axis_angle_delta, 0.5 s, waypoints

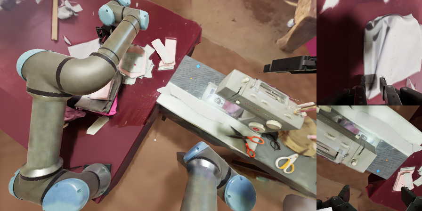R 371 -361 416, 47 0 -88, 3 100 2, 88. L 851 348 47, -6 65 -76, -38 69 62, 27. Camera 183 -8 699, 29 -2 -96, -2 -100 2

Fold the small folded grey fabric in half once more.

left position: -0.3 0.3 -1.2; rotation: 0.13 0.96 -0.24 0.1; gripper: 2.7
